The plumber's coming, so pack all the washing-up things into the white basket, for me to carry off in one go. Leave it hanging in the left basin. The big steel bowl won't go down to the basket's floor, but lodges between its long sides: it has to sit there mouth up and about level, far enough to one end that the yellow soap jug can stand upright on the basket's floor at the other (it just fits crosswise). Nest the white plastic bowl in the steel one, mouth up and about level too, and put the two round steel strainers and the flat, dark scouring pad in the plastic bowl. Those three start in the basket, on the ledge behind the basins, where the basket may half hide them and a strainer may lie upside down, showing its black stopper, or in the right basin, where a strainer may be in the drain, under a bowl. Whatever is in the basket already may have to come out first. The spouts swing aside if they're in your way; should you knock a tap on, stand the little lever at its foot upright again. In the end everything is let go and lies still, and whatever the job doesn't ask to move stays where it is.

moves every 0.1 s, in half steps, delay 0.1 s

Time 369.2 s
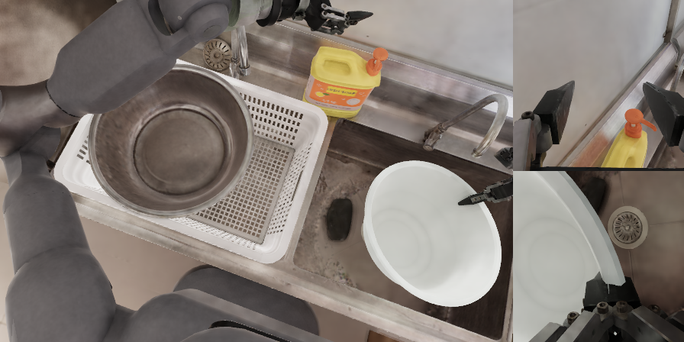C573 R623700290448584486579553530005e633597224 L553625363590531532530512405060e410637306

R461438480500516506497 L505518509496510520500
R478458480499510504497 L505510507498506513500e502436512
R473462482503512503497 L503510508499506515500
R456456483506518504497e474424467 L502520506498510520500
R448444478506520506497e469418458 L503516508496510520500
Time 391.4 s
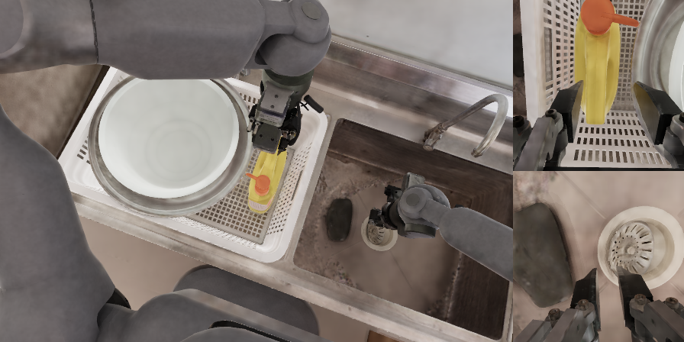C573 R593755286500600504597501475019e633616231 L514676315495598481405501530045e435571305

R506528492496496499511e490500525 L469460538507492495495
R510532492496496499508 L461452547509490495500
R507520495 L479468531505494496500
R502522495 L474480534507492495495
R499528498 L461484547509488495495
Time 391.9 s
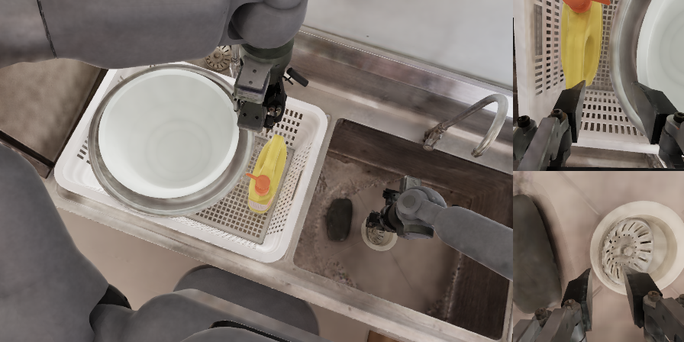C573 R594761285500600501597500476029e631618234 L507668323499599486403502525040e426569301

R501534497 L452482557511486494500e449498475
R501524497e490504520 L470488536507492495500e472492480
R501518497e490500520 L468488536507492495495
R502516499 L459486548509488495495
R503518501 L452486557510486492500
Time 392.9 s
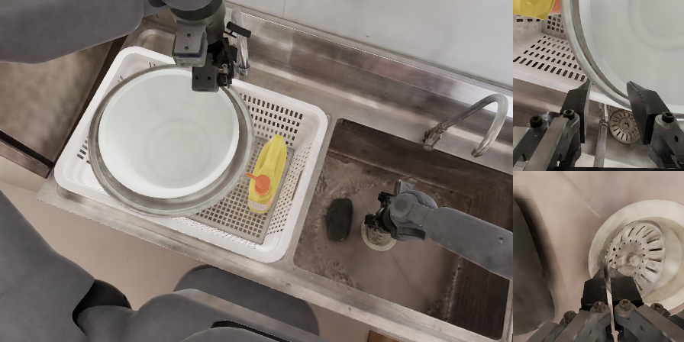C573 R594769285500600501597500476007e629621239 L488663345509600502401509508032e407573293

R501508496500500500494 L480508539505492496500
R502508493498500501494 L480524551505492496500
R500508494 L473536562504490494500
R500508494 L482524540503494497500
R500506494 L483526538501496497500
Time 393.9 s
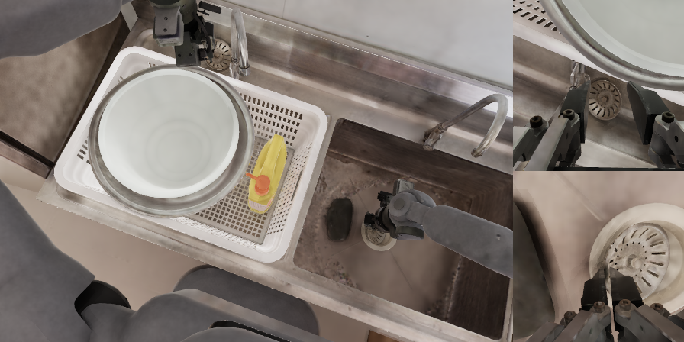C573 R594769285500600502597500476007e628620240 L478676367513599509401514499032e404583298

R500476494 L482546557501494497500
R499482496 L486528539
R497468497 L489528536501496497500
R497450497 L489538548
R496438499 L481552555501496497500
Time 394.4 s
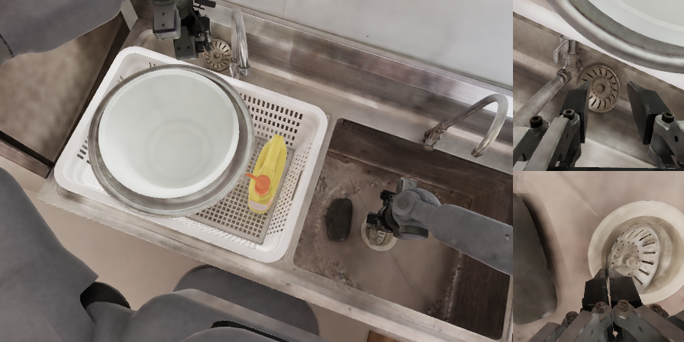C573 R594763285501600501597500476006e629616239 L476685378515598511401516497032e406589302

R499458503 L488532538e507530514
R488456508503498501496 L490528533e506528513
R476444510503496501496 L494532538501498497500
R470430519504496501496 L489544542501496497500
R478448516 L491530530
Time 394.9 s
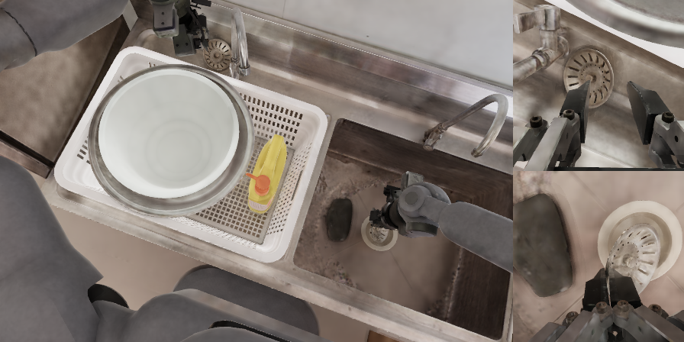C573 R590749286500600502598500478005e630608235 L473696388517598512402518495032e410596306

R474452517504494501496 L495524521
R468446517506494500496 L496524518
R458434525507492502496 L494528519500498500500e510522509
R469452519504494501496 L493520515e502524506
R471454521506494500496 L496510508
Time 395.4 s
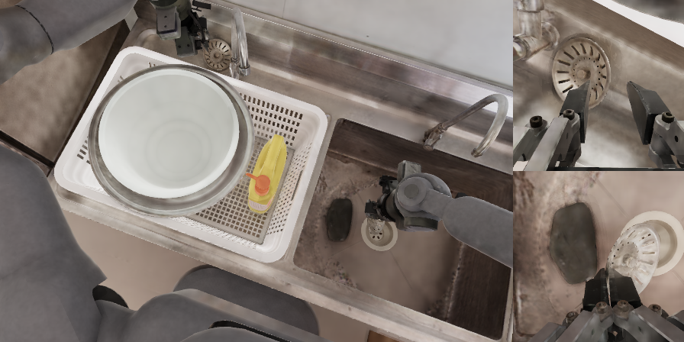C573 R584738290500600506598501482005e630602234 L473702392517598512402518494032e414598309

R463448521506494500496 L498498507
R457436528507492502496 L499494504e496506499
R468454524506494500496 L498494505e491512499
R469456521506494500496 L501496504
R460450520506492500496
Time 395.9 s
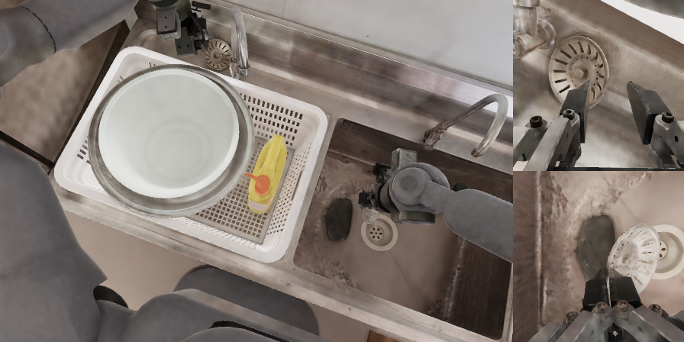C573 R576725295500599511599502487005e628595235 L473703392518598512402519494032e414598309

R454438526507490502496 L497496503e496506499
R466454518504492501496 L499496503e491510499
R469456519506492500496
R460450520506492500496
R452440525509490501496
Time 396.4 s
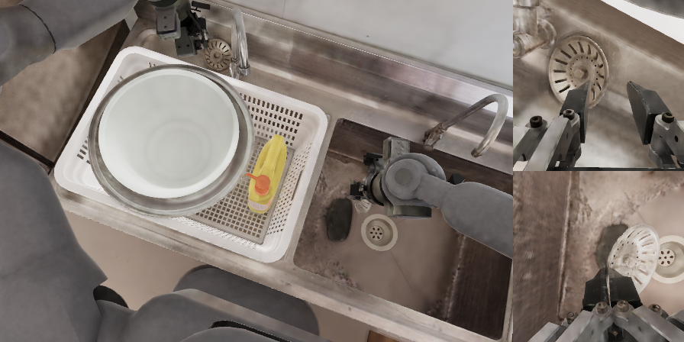C573 R567713299498599516600503493005e626590236 L472703392518598512402518494032e415597309

R466456518506492500496 Le496504499
R465458514506492500496 Le496504499
R457450517507490502496e494488502 Le497504499
R448440522510488503496e492486503
R463458515507492502496
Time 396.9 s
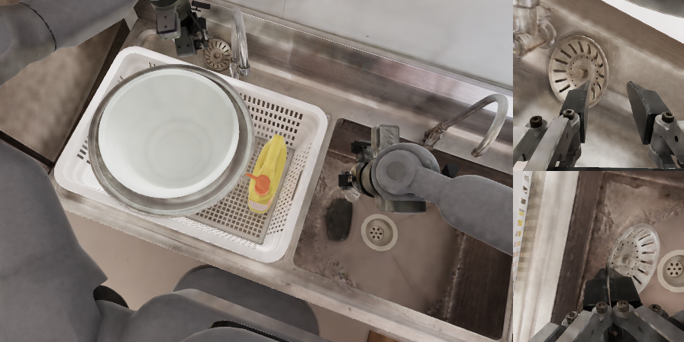C573 R558703303496598521600504500005e624586237 L472703392518598512402518494032e416596309

R462462513507492502496
R452456514507490502496
R443446518510486503496
R458462512507490502496
R457466511508490504496
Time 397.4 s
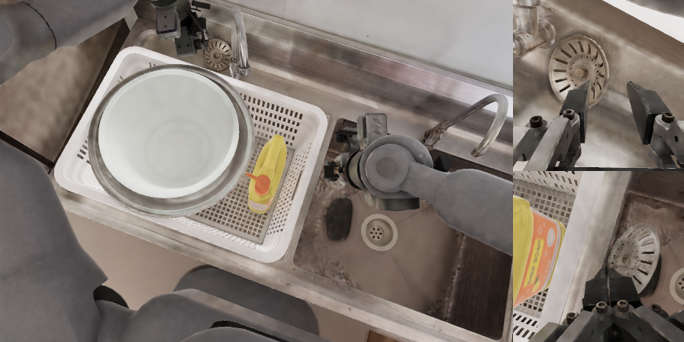C573 R547692307492596527599506509005e621582238 L472703393518598512402518494032e416596309

R446462515508490506496
R436454518508488506496
R453468512506490504496e490498514
R454470514506492504496e493504515
R446470515506492506496
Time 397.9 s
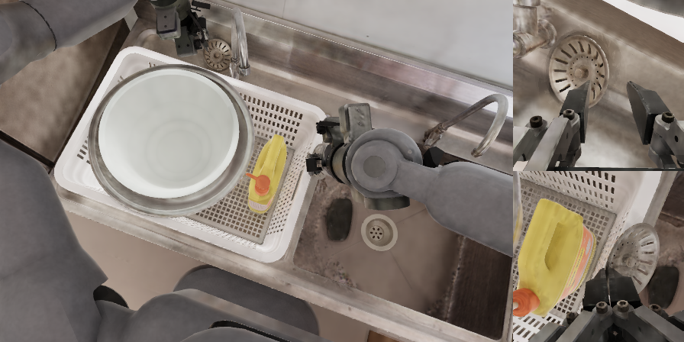C573 R535683310485594532598509517005e618579241 L472703393518598512402518494032e416596309

R433464519509488507496
R451474513506492504496
R451476513504492505496
R439474515505492507496 Le506488500
R430470518507490508496e481512532 Le508488499
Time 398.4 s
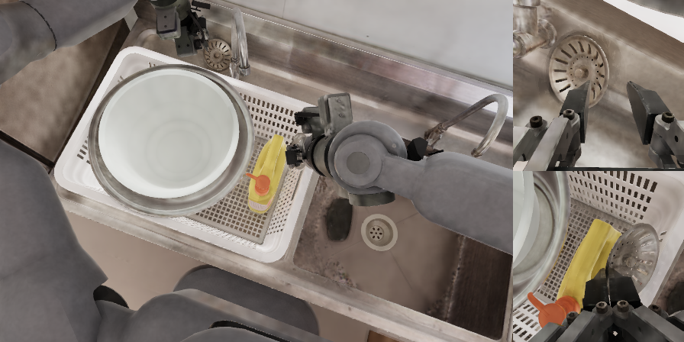C573 R522677313479591535596513525005e615579245 L473703392518598512402519494032e416595309

R449480511505492507496e489516523 L496500501
R446486510503494508496
R437488513501494508496
R422486514501492508496
R446490510500494506496e481522532
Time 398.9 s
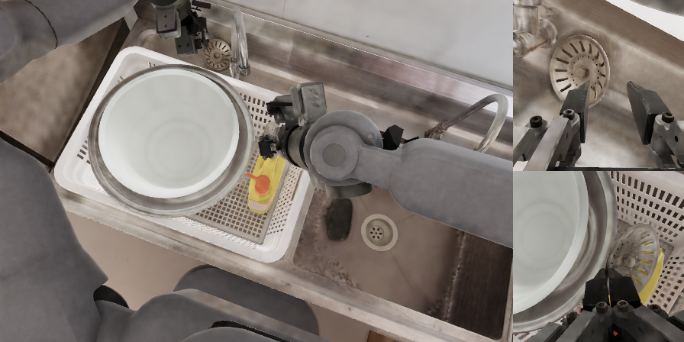C573 R506671317470588537593519532005e610581253 L472703393518598512402518494032e417594309

R446492508500494506496e482530534
R434496512498496507496
R420496513499494509496
R444498509498496507496e476530534 Le508488499
R446502508498496505496e476542536 Le508486499
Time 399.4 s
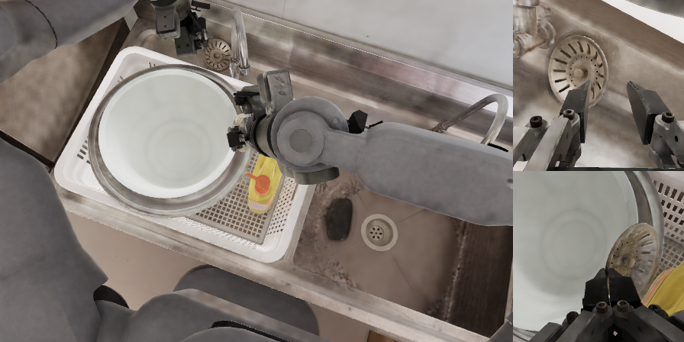C573 R492670319464586535591524535005e603585261 L472703392518598512402519494032e417594309

R433506508496496508496
R418508507495496510496
R445506506496498506496e471542533
R449518507498496505496e473558533
R437530507496496508496
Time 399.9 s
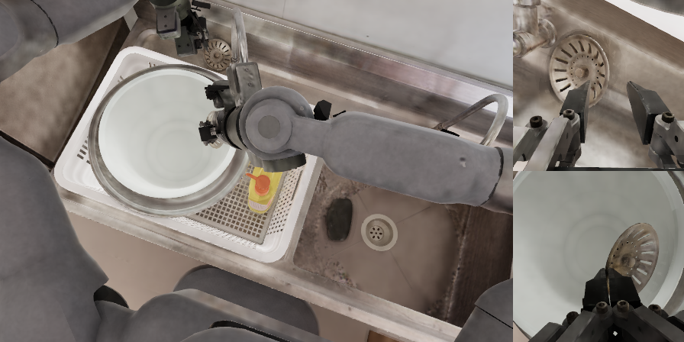C573 R479671322459585533588529537005e596594269 L472703393518598512402518494032e418593309

R429540503493496509496
R451528504496498506496e469552526
R468542505e477564520
R462554500498498505496 Le508488499
R456568496496496506496 Le508488499
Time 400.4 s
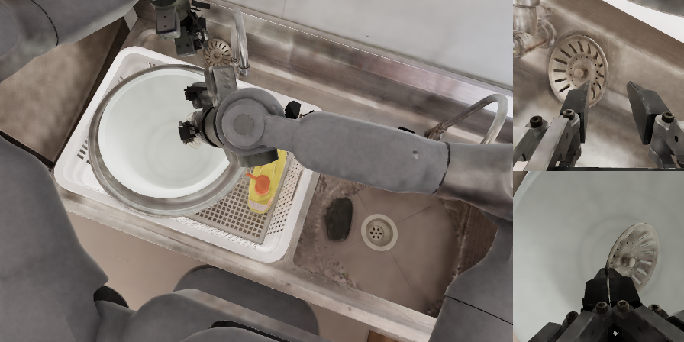C573 R467680324454583530586534538005e589608275 L472703392518598512402519494032e418592309

R472550499
R481554500e484554508
R484560501498500501496e485562505
R483568493494500502496
R487544494
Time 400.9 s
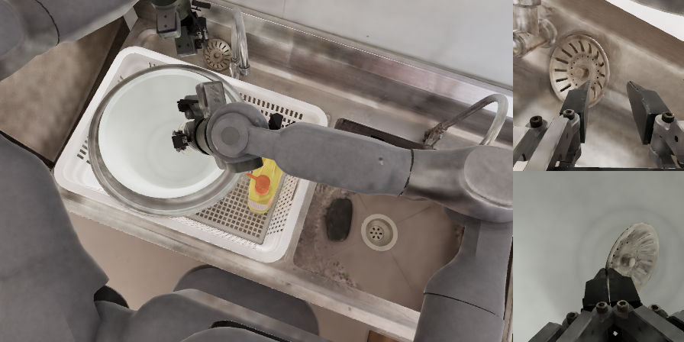C573 R461695324452583528585537538005e585620278 L472703393518598512402518494032e419591309

R493536498
R494532500
R495536498
R495528498
R497520497 Le508488499
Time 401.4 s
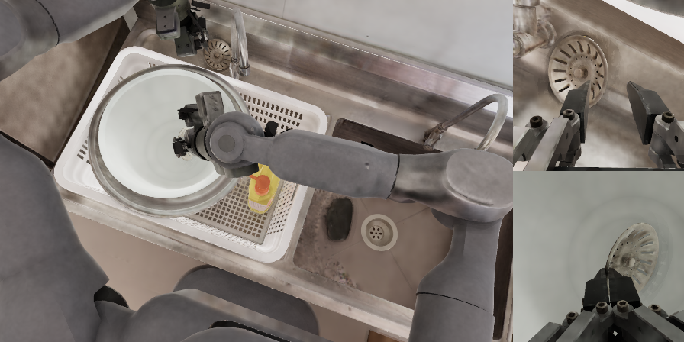C573 R460702324452583528585537538005e583625278 L472703393518598512402518494032e419591309

R497516499 Le508488499
R497516499
R497518499
R497518497
R497516497
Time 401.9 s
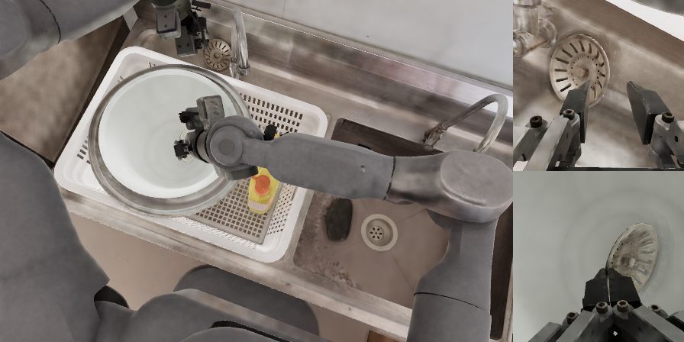C573 R460706324452583528585537538005e583627278 L472702393518598512402518494032e420590309

R497512497e499516498
R499510496e499514498
R501510496
R501510496
R501510496
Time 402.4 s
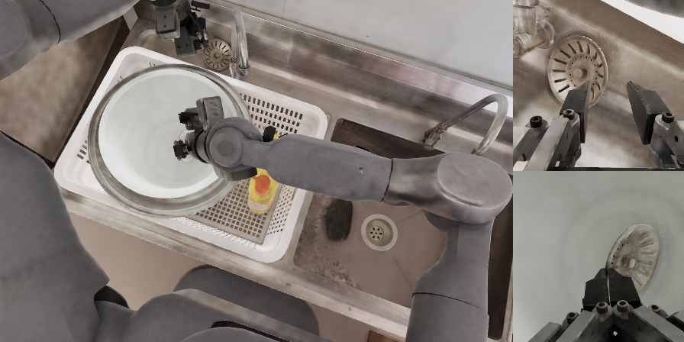C573 R459706325451583528585537538005e583629278 L472703393518598512402518494032e420590309

R501508496
R500508494
R501508496
R501508496497498499526
R501508496497498499526
R501508496498500501522
R499502496500500500508
hold
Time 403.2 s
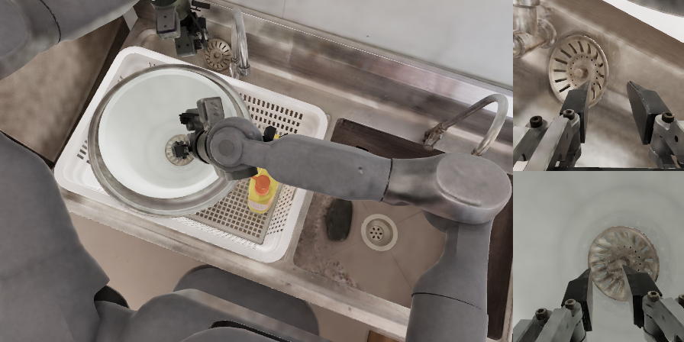C573 R459707324451583527585537538029e583629278 L472703393518598512402518494032e421590309

hold
hold
hold
L504510505501500497500
L505518509502500495500
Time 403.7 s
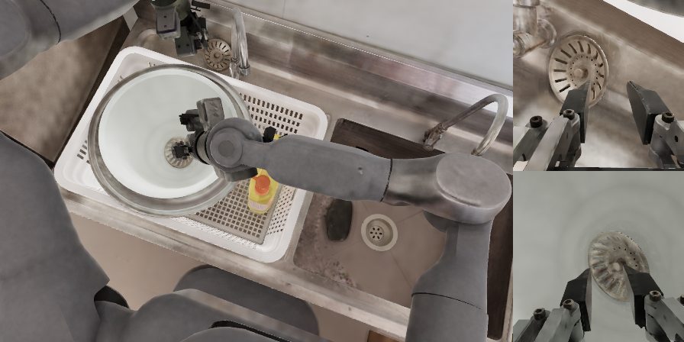C573 R459707324452583527585537538030e584629277 L473703393519597513402520494032e421591310

R509476495 L503532509501498496500
R519452489 L503536509501498496500
R535436490501500502505 L503530508
R544434491501502502505 L503520503
R547436490 L504514505
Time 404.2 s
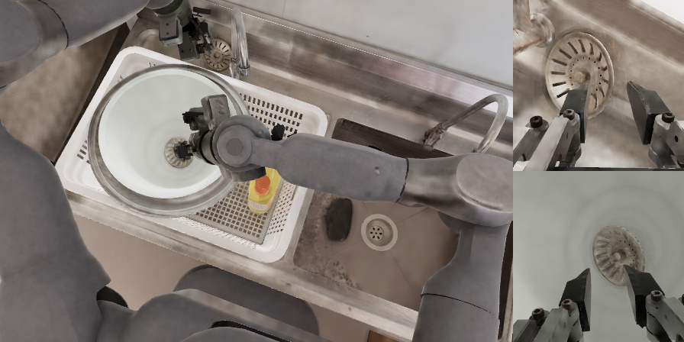C573 R464699321451583527585538538033e588625276 L474709395521597513403522494032e421594311

R530454494 L501512504
R536460494500502500510 L499510503500500500468
R551460489497504499510 L499508503500500500468
R563450491500504500508 L501510502500500500477
R543464496 L501510502501500502494
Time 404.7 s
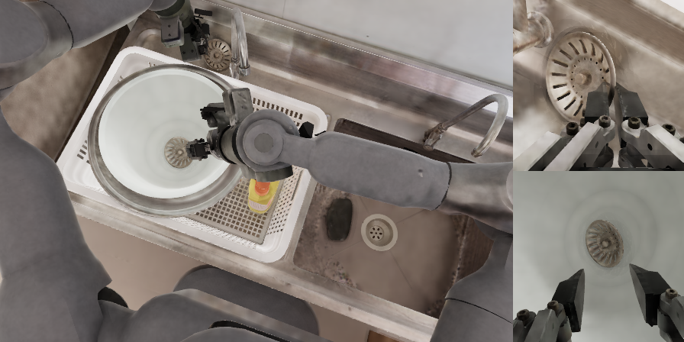C573 R474688318452584526585538536043e598618271 L475711395522597513403523494007e422595312

R546472493500504500514 L501510502501500502494e512494504
R559474486499504498514 L501510502500500500494e514494504
R571470490499504498510e556492455 L500510500
R549478496e539498467 L500508500
R551484493500506500515 L500508500
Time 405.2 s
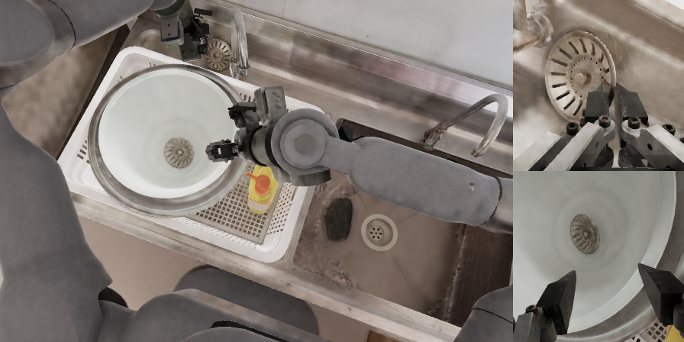C573 R488681315454584527587537533058e610614263 L475711395522597513403523494007e424594312

R563488487498506501514 L500508500
R576486488497506499511 L500508500
R553490494 L500508500
R552494492499506498511 L499498498
R563498487497508499510 L497488497e505484496
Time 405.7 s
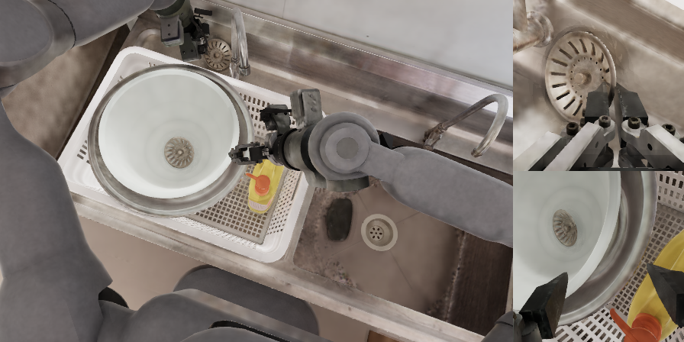C573 R501679312455585527588537530073e618613254 L475711395522597513403523494007e424594312

R578500486497510497507 L497480497e502478495
R556500489497506497500 L496484499
R553504488497506497506 L493472492499496504495
R562510485494508496506e529480454 L490458484498494505495
R577514484494512496505e532480445 L493446486499496504495
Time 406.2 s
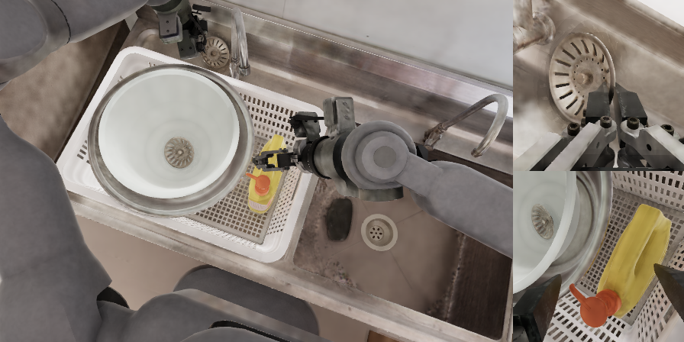C573 R515680309459587527590535524084e626612244 L473706394520597513403521492006e424589310

R556510489497508497500 L492464490
R552514486496508495500 L487462481498494507495
R560520484494508494500 L479450471495490510495
R572524481492510494500 L483434470498490511495e481464475
R551516489495508498500 L489454481498494507495e481482483
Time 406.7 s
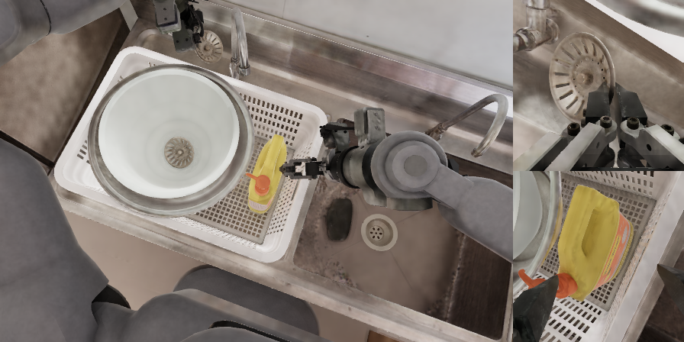C573 R530684305465590526593532516087e631609234 L470693389512598512402514485006e422581306

R549522487494510496500e512484468 L493460473496492506495
R555532483494510494500e512484468 L481456462496488512495
R567538481493512492500 L480444460496488514495
R549526487496508495500 L488462470497494510495e487486486
R542532488494508494500 L482470466495494510495e483494487
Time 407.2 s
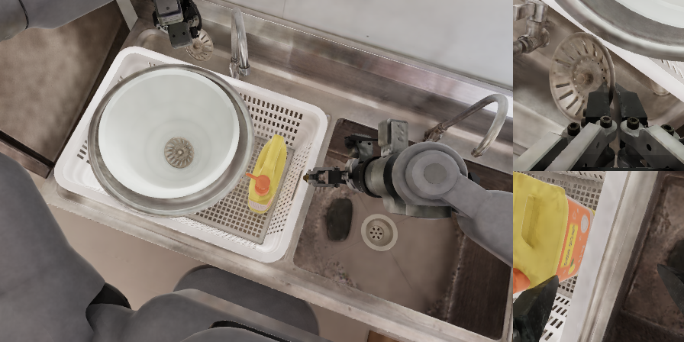C573 R543690302471593524596528506087e635608226 L466682382503599510403505475006e420573301

R547546484493508492500 L479470450492490513495
R555556481491510493500 L480462443491490516495
R540540486494508496500e504494486 L485472463495494510495e495486487
R534544488494508496500e501492496 L482482460493494511495e492490488
R539554491493508492500 L475484445490492514495
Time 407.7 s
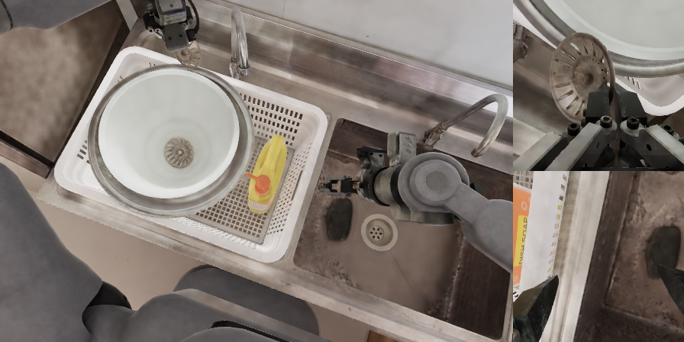C573 R553700298477595521597523500087e636610222 L460674371491600503406493468006e418569298

R543564485492510490500 L476480436490494514495
R530546488494506494500 L482486455493496511495
R521550486494506496500 L482496453493496509495e511472483
R526562491495506493500 L473504441491494511495e512468479
R528576484491506493500 L466504433492494513495
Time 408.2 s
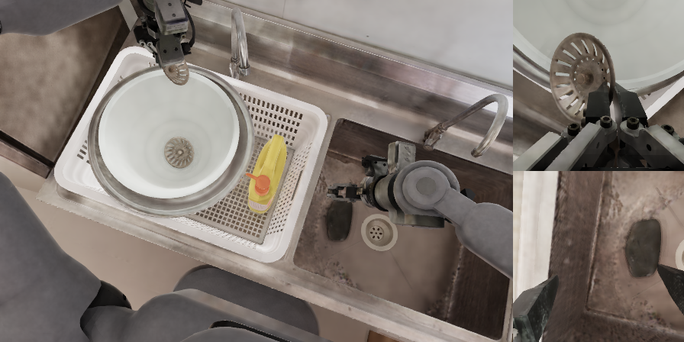C573 R562714296485597518598516493087e636612223 L454671357480598494410480462006e419564293

R519552487492506494500e494504519 L477504453494496508495
R516552490494506494500e493506522 L482514453495498504495e509476482
R517562494495504493500 L475524447495498504495e508474480
R521576488493506492500 L467530435494498508495
R514556487494504496500 L478522455496498506495
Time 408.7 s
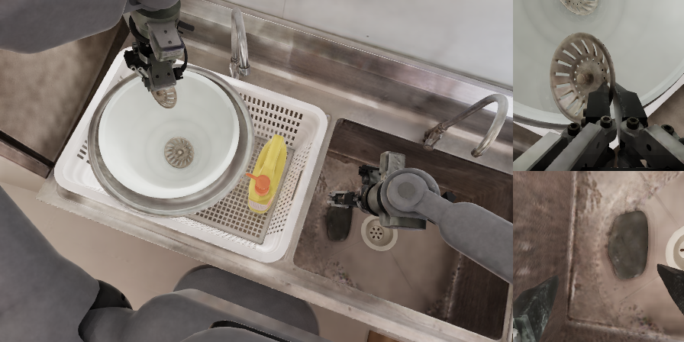C573 R566727294491599514599511488087e634615228 L449675345475596490412474461006e420558289

R513554489494504496500 L483528457
R516564492495506493500 L481538456e496490489
R519578489493506492500 L474548443496500501495e494492489
R513556487494502494500 L477532459
R512550492496502495500 L484534465
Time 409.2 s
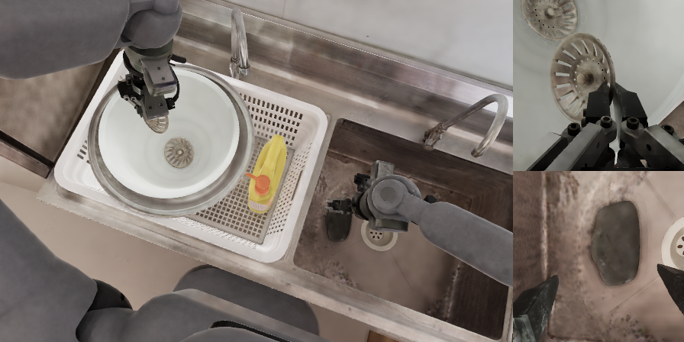C573 R570742292497600509599505484087e632621233 L444683334474596488413471460006e418557287

R511552496497504497500 L488538470
R512554492494504496500 L486538467
R511544494496502495500 L490532472
R507530495 L493524479
R507526495 L495522485
